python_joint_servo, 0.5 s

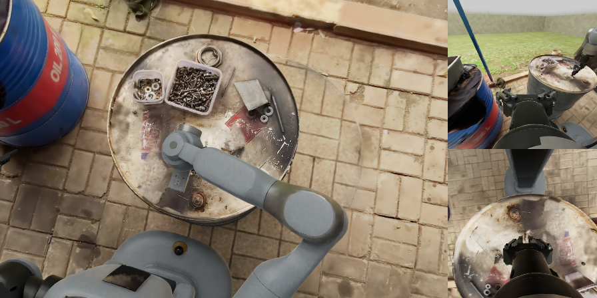R joints -143 -72 93 102 3 11 -65, 391 -19 19, 0 0 -100, 0 100 0, 19. L joints 142 -53 -114 -121 -53 35 52, 299 466 185, 76 -31 -57, -37 -93 1, 102. Camera 237 -169 1327, 18 6 -98, 31 -95 0
right.servo_j([-2.497, -1.262, 1.624, 1.783, 0.051, 0.195, -1.143])
right.gripper.move(0.019)
left.servo_j([2.477, -0.927, -1.982, -2.112, -0.924, 0.608, 0.913])
left.gripper.move(0.102)

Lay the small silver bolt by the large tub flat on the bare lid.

right.servo_j([-2.444, -1.092, 1.605, 1.737, 0.107, 0.220, -1.183])
right.gripper.move(0.025)
